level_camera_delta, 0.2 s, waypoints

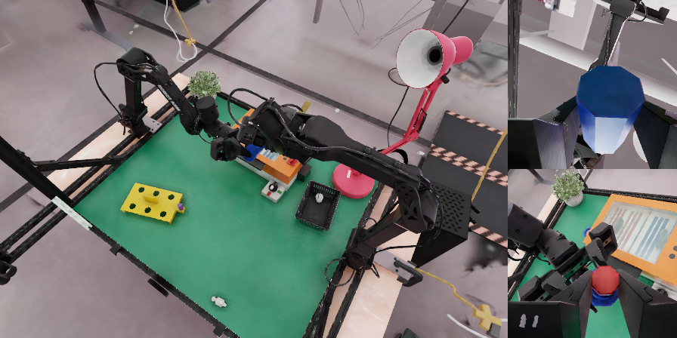R 30 598 502, -28 66 69, 91 42 -3, 19. L -1 666 505, 72 -15 -68, 68 31 66, 38. Camera 914, 0 83 55, 100 0 0

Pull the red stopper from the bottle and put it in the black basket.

R504492500500500500481 L500500500500500500462
